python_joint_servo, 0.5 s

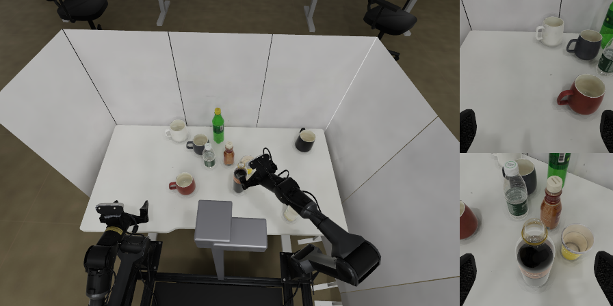R joints 36 68 -48 -3 22 1, 286 -93 269, 62 48 -62, 61 -79 -1, 100. L joints -1 1 -31 4 62 -6, 111 319 274, 87 5 -49, 7 -100 3, 100. Camera -172 -34 1083, 55 3 -84, 7 -100 2
right.servo_j([0.624, 1.182, -0.841, -0.045, 0.391, 0.025])
right.gripper.move(0.100)
left.servo_j([-0.026, 0.016, -0.538, 0.074, 1.079, -0.096])
left.gripper.move(0.100)

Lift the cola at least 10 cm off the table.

right.servo_j([0.626, 1.295, -0.859, -0.066, 0.296, 0.049])
